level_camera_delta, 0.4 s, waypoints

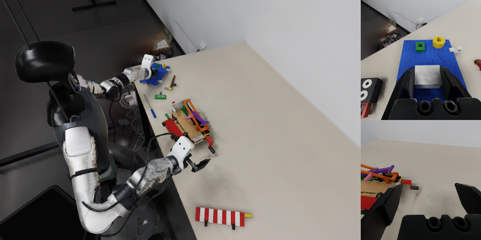R 64 630 387, 77 29 57, 60 -1 -80, 81. L -142 760 988, 33 52 79, 92 0 -38, 34. Camera 792, 0 77 64, 100 0 0

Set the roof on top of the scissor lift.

R500500500500500500501 L500488499500500500466
